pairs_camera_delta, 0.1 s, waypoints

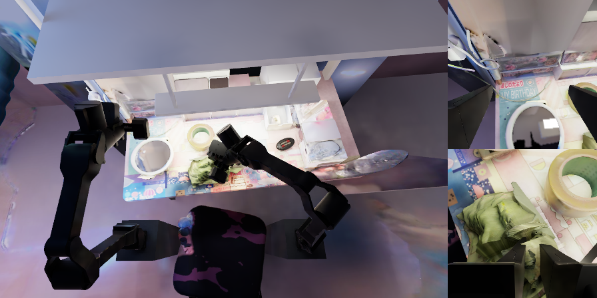R -28 43 876, -51 16 85, 36 -85 38, 7. L -313 -93 721, 1 -46 89, 100 3 0, 86. Camera 902, 1 -38 -92

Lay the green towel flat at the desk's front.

R: position x=+1 y=+3 z=+7 rotation rx=+0.0 ry=+0.2 rz=-0.2 grip=-7 | L: position x=+0 y=+0 z=-1 rotation rx=+0.1 ry=+0.0 rz=-0.1
